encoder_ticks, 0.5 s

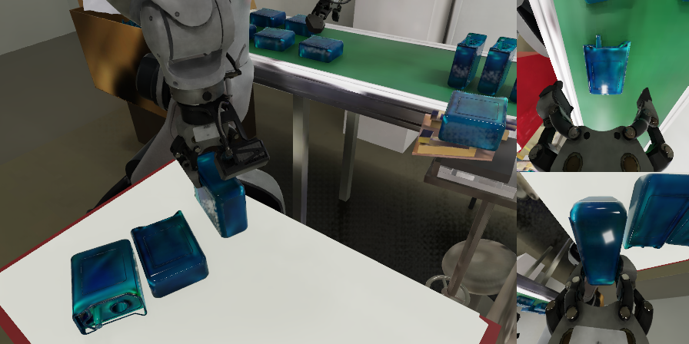R joints -63 38 33 -125 53 31 35, 177 -480 109, -1 1 -100, -67 -75 0, 52. L joints 119 62 -86 -132 133 -7 28, 201 321 96, -21 5 -98, 33 94 -2, 120. Camera 437 -924 501, -29 74 -61, 94 33 -5
1333,2482,2423,624,2651,2400,2441,52,3407,2758,1069,551,3560,1967,2365,120

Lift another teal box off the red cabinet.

1348,2520,2438,614,2659,2395,2470,12,3332,2766,1086,532,3552,1987,2402,120
